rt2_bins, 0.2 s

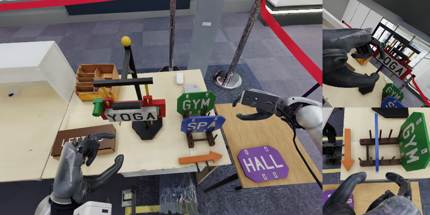R 517 -311 191, 0 53 -85, 100 0 0, 36, tips 72 95 128, 60 140 130, 38 110 68, 21 117 74, -1 120 70. L 346 74 327, 58 -77 -26, -69 -30 -66, 41, tips 54 -94 137, 44 -150 138, 17 -115 74, -1 -124 83, -22 -128 77. Camera 227 -36 638, 58 0 -82, -4 -100 -3

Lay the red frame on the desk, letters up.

0 128 128 128 128 128 128 156 128 128 128 128 128 128 128 128 128 128 128 128 128 128 128 132 127 136 140 116 133 156 128 128 128 128 128 128 128 128 128 128 128 128 128 128 128
